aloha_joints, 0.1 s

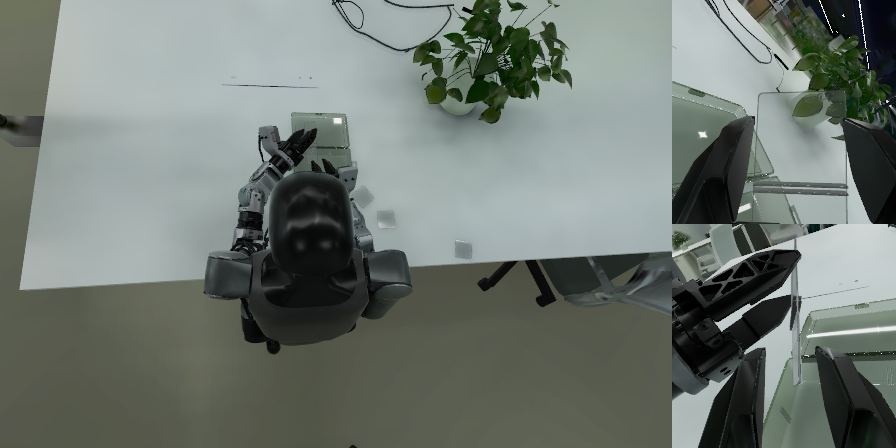R joints -1 1 13 -30 18 23 7, 297 -45 130, 91 39 -11, 33 -87 -37, 26. L joints -32 -1 1 5 -49 31 -12, 379 -17 139, 78 -62 3, -40 -47 78, 50. Camera -70 53 926, 25 -16 -95, -4 -99 16
[-0.552, -0.022, 0.018, 0.082, -0.855, 0.536, -0.217, 0.61, -0.015, 0.013, 0.220, -0.523, 0.320, 0.404, 0.116, 0.32]

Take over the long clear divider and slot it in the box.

[-0.552, -0.022, 0.018, 0.082, -0.855, 0.536, -0.217, 0.10, -0.075, 0.024, 0.212, -0.452, 0.308, 0.399, 0.101, 0.32]
